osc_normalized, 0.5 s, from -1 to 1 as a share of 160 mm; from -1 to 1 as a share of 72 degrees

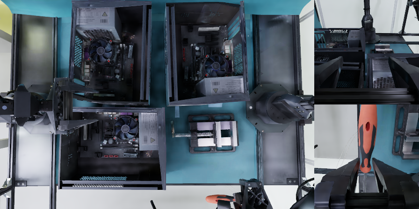R -273 -226 258, -9 6 -99, 100 2 -8, 19. L 3 180 290, 1 -100 -3, -100 -1 0, 70. Camera -19 14 830, 5 -2 -100, -1 -100 2

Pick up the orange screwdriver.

[0.169, 0.270, 0.100, 0.075, 0.040, -0.009, 1.00, 0.000, 0.000, 0.000, 0.000, 0.000, 0.000, -1.00]
